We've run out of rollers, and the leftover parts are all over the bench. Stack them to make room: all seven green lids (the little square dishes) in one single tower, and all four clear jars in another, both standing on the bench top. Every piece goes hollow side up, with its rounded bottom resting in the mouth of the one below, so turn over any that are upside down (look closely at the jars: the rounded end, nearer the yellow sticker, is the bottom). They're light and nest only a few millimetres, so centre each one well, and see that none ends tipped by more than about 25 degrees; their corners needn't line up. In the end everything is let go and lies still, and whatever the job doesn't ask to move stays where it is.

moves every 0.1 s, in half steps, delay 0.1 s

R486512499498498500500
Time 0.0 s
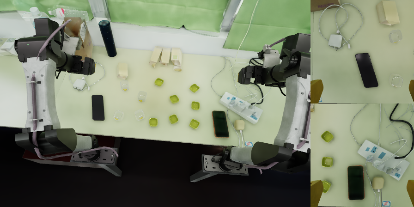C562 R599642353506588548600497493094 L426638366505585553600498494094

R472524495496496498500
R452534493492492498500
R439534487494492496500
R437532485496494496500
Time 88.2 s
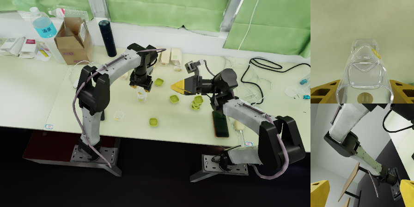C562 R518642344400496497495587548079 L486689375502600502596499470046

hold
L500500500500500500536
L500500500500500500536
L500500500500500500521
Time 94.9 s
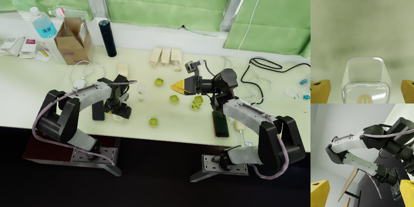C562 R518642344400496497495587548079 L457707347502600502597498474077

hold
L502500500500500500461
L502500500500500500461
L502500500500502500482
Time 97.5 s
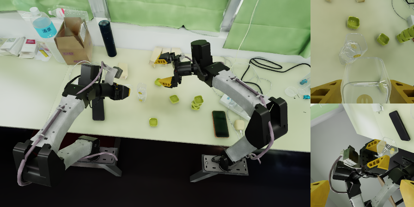C562 R501645366406532506527586457079 L469666360570554547571454447047

R476498501 L542432498520514453490
R486490503 L544436498518514453490
R488486501 L544442496516516455490
R488486499 L531464488504512468490
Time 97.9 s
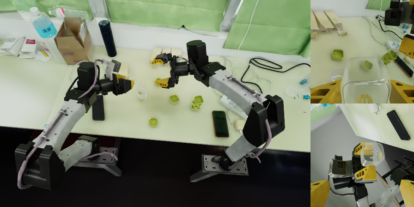C562 R499646367406534507527583452079 L475655364582525552557451434047

R488486499 L531478488499512474490
R490490499 L534480494501512476490
R494496498 L534480498503512478490
L528488497499510482490
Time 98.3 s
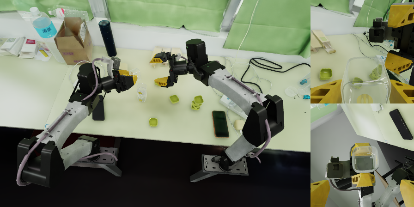C562 R498645367406533506527584453079 L479649365587508550546449427047

L524494497497508486490
L524496497497506490490
L522500497498506492490
L522500499500504492490
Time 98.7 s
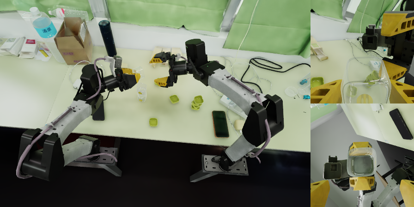C562 R497645367406533506527584453079 L482648366588500547540447425047

L520498501500502494490
L518500501498502494490
L510498501
L506498502
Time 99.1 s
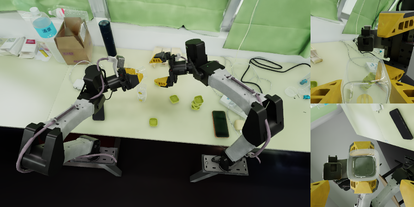C562 R497645367406533506527584453079 L485648367590497544536446424046

L504498500
L504498498
L504496498
L504496498
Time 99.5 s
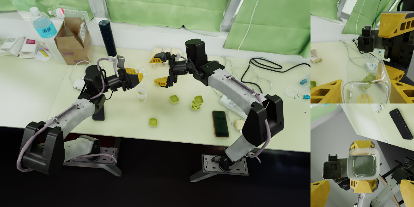C562 R497645367406533506527584453079 L485648367590497544536445424046

L502496498
hold
hold
hold
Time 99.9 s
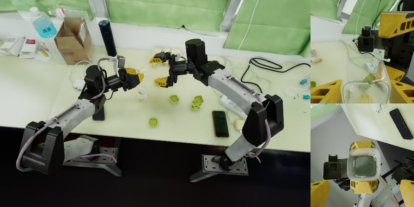C562 R497645367406533506527584453079 L485648367589497545536445425046

hold
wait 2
R478506503
R462510504
R454516506
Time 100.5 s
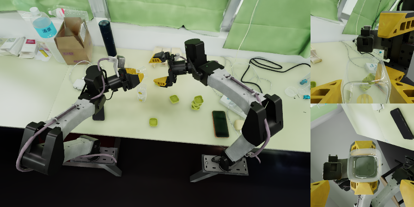C562 R495645366406533505527585454079 L485648367589497545536445424046

R470514508
R479510511500506498500
R481506513500506498500
R479506513
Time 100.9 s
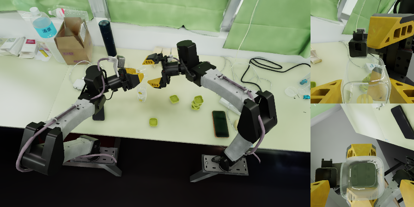C562 R490647366406533504528584454079 L485648367589497545536446424046

R481508511
R485508511
R486506509
R486506509
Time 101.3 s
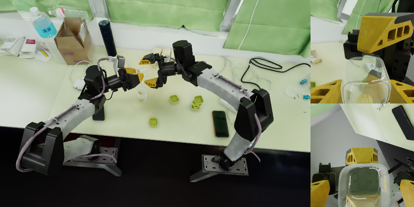C562 R486648367406533504528584454079 L485648367589497545536446424046

R484508509
R490506509
R496504508
R500502508
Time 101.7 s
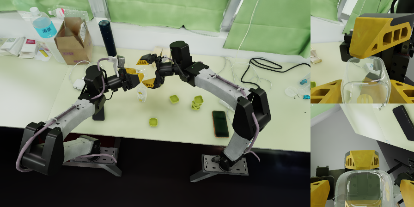C562 R484648367406533504528584454079 L485648367589497545536446424046

R500502508
R500502508
R500502506
R500502504
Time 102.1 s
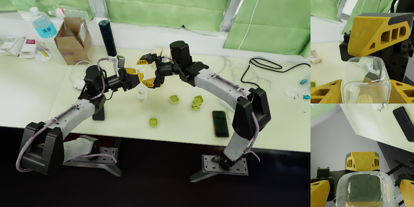C562 R484649368406534505528584453079 L485648367589497545536446424046

hold
hold
hold
R500500500500500500460
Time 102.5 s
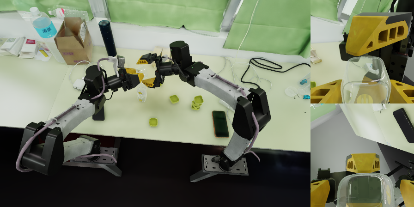C562 R484649368406534506527584453079 L485648367589497545536446424046

R500500500500500500460
R500500500500500500480
R500498500502500502491
R500498500502500502491
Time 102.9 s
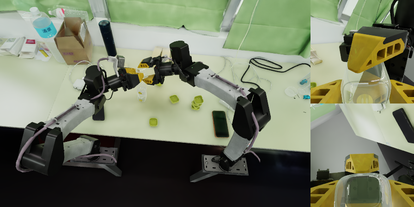C562 R484649368406534506527584453048 L485648367589496545537446424046

R500500500500500500491
L500502500500500500533
L502502500500500500533
L500504500500500500520
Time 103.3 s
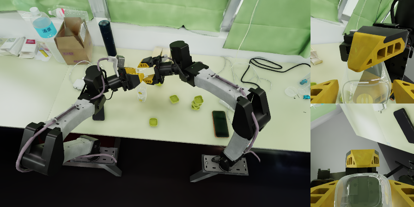C562 R484648368406533506527584454048 L485647367589496546537446424068

L500502502
hold
hold
R516498497 L486500495
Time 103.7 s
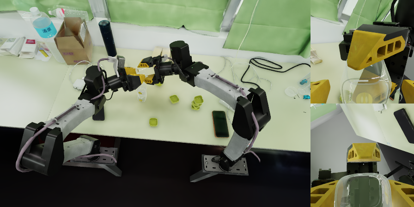C562 R484648368406533506527585454048 L485648367589496545537446424078

R532492496 L471502487
R544492496506498494490 L453498476
R552486493515494487490 L438494471
R542482494527490483490 L433480477
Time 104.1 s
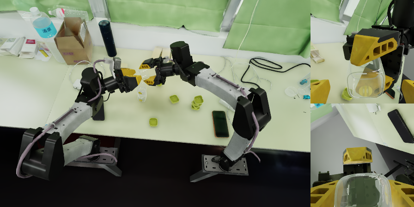C562 R486652368408539505531581450048 L480648365588496547538446424078

R526470497539486484490 L433468487498506502500
R514464503543486488490 L444462495498508500500
R508478508541488486490 L448436503506510500500
R505490510537490484490 L448420509508510500500
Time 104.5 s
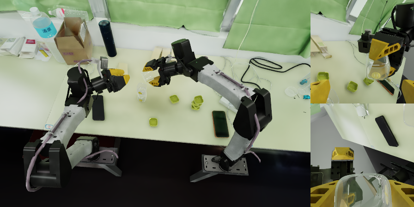C562 R490652366412548503543581459048 L469646365587498549539444427078

R503502510535490480490 L445420515506510500500
R498506508527490485490 L464444508504510500500
R494516508529488478490 L464450506502510500500
R494522508533488472490 L458446510500508500500
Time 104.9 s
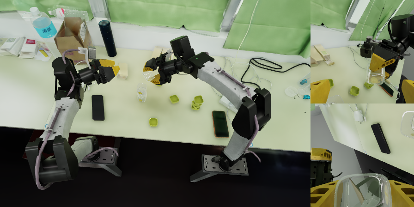C562 R491653367417555506552581471048 L461636367588496547538446425078

R493524510538486468490 L464452510
R493524512542484466490 L484468501
R495524514542484464490 L496482496
R495526516542484462490 L494484500
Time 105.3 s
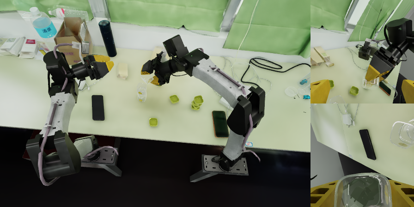C562 R490657367427567509566574486048 L456632368589495546536446424078

R495526516542484462490 L494484502
R497528516542486462490 L492484504
R499528516542486460490 L494488504
R501528516540486460490 L496494502
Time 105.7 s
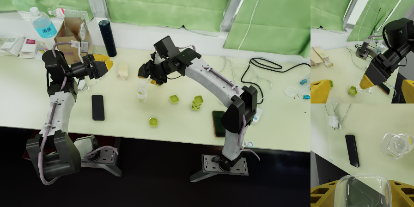C562 R488662367439578517579561504048 L456630369589495545535446424078

R501528518540486460490
R501528518540486458490
R503528518540486458490
R503526518540486458490
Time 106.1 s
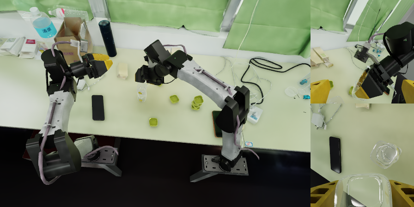C562 R487667368453584527588543520048 L456630369589495545535446424078

R505526518538488456490
R505526518538488456490
R507524518536488458490
R509520518534490462490
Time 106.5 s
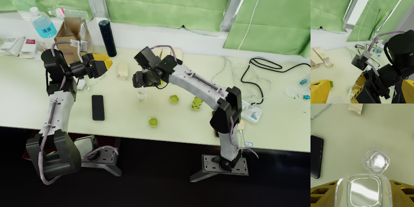C562 R486672368467586538592520532048 L456630369589495545535446424078

R511516517530492468490
R511516515523494475490
R511522511517494479490
R512532507511496479490
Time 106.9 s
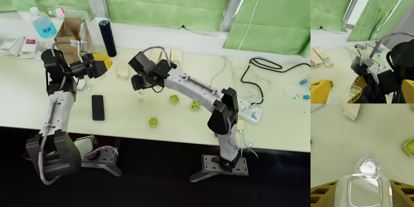C562 R486673370476584549592505538048 L456630369589495545535446424078

R512536503507496482490
R512534501503498486490
R512530499501498488490
R512528499499498488490
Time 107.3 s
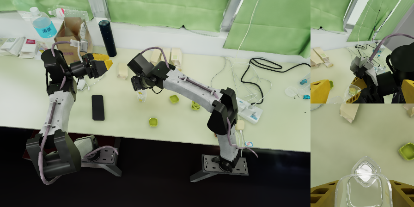C562 R486674371478582552592500539048 L456630369589495545535446424078

R510526497499498490490
R510524497499498490490
R508522498498500492490
R504512500
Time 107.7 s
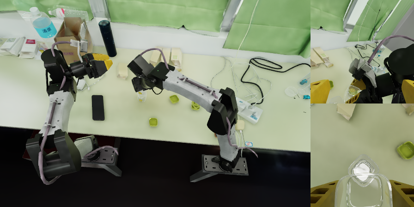C562 R487676371480583552592497540048 L456630369589495545535446424078

R502506500
R502502498
hold
hold
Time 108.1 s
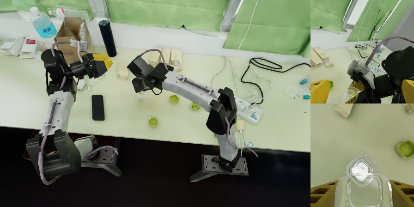C562 R488678371482584552592496540048 L456630369589495545535446424078

hold
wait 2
R496500506
R493504512
R491506518
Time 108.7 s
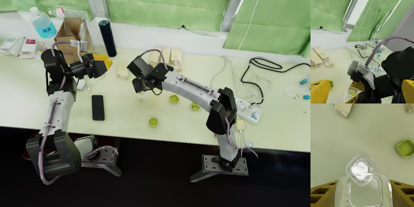C562 R488678371482584551592495540048 L456630369589495545535446424078

R487502525
R487492529
R488488531504500506490
R489488529504500506490
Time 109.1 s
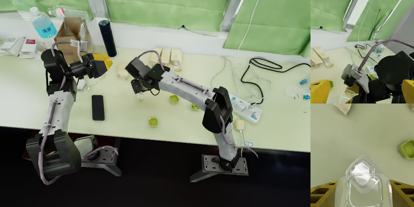C562 R486682372483585551591494540048 L456630369589495545535446424078

R490492533502500506490
R494494530502500506490
R497498526502500506490
R497500520502500506490
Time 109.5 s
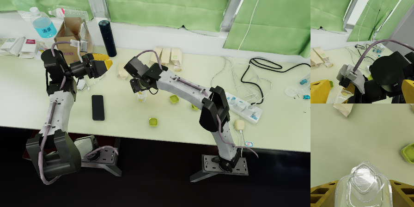C562 R485683374483584551591493541048 L456630369589495545535446424078

R497502518502500506490
R503510514
R505520512
R509520510
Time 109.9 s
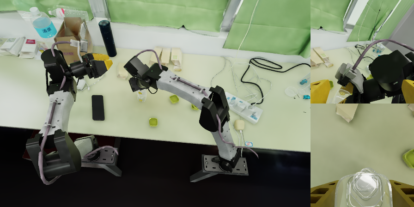C562 R483683376481583553591495541048 L456630369589495545535446424078

R509512510
R509508510
R509508510
R509508510
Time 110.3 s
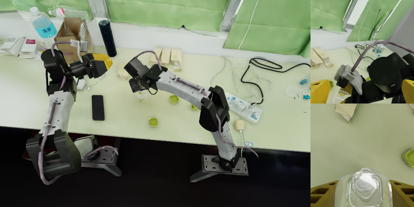C562 R484684376481583552591494541048 L456630369589495545535446424078

R506504508
R504502504
hold
hold
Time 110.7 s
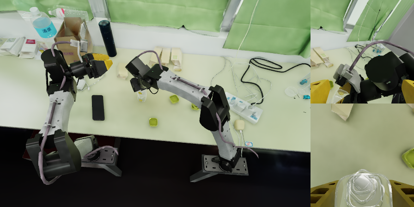C562 R485685377482583552591495541048 L456630369589495545535446424078

R498496500
R500496500
R500496500
R500496500
R500496500
R500496500
R500496500
R500496500500500502536
R500496500500502500536
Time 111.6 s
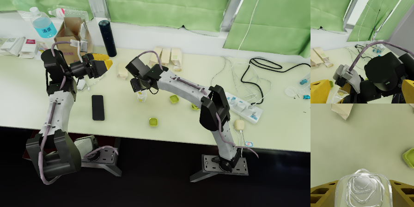C562 R485685377481584552591495541055 L456630369589495545535446424078

R500496500500502500521
R500496500
R500496500
R500496500
R500478502
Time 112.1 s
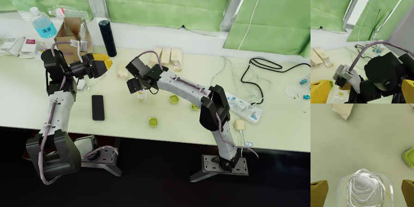C562 R485686377481584551591495541082 L456630369589495545535446424078

R498460502
R492434506
R490422509504500506500
R498418508505500510500
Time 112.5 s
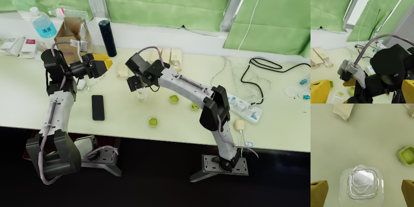C562 R486678376482584551591495541082 L456630369589495545535446424078

R504420508505500512500
R534448502503500512500
R560466501505500514500
R584476492503498514500
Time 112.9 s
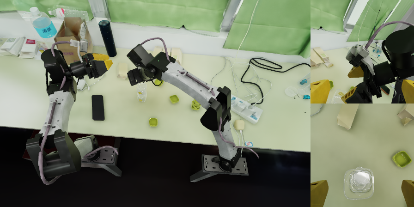C562 R488670377479583552592498540082 L456630369589495545535446424078

R585490486499496510495
R577508484494492506495
R569530482492490502500
R547530484492490500500
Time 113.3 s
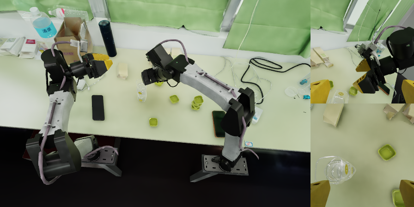C562 R503670377477582552592502538078 L456630369589495545535446424078

R545532484488490499494
R547532484484490497494
R557540485480492495500
R541528486486492495500
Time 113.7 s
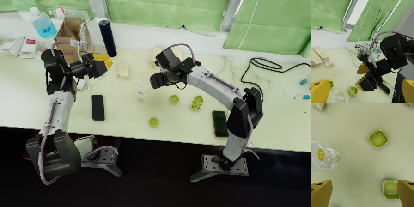C562 R512678375479587544592503539073 L456630369589495545535446424078

R539532482482492493500
R541542480475492487500
R539544484475492487500
R536556492471494485500
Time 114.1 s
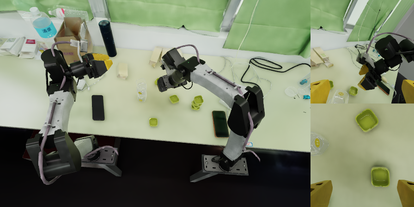C562 R521683373485593533592501539073 L456630369589495545535446424078

R530564494467492482500
R518550499475494487500
R510540505480494491500
R506530504482494493500
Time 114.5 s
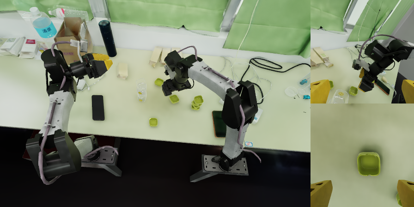C562 R528692370495599516592498540073 L456630369589495545535446424078

R504532506482494491500
R504532506484496493500
R498522506490496497500
R496518506492496498500
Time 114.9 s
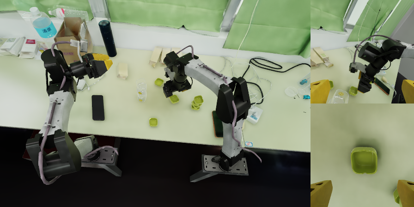C562 R530697370501600507591496541073 L456630369589495545535446424078

R494516506494496498500
R496520504492498498500
R496522504492498496500
R496522504490498497500
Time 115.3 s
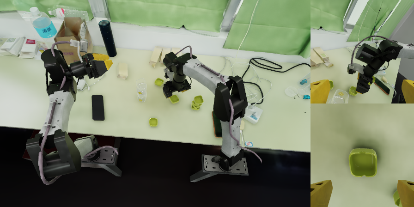C562 R530699370503600504591496542073 L456630369589495545535446424078

R496518506492498498500
R496514506
R494508506
R494504504
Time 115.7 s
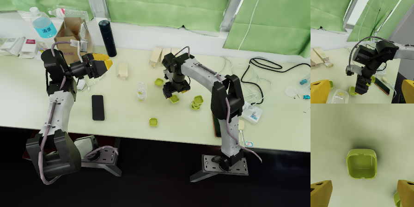C562 R531701370505600500591495542073 L456630369589495545535446424079

R494504504
R494506502
R494506504
R494506502
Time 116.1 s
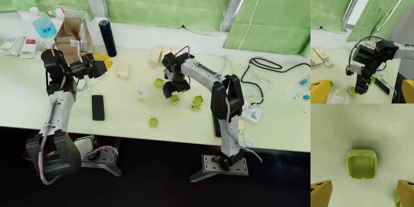C562 R530701371505600500591495542073 L456630369589495545535446424079

R496504502
hold
hold
hold
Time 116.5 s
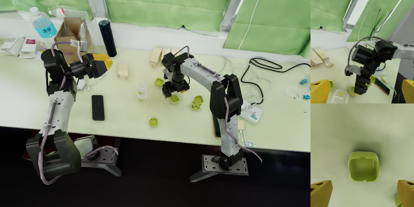C562 R530702371504600500590496543073 L456630369589495545535446424079

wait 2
R502520498
R502534498
R506544492
R511550483496498496500
R511546483496498496500
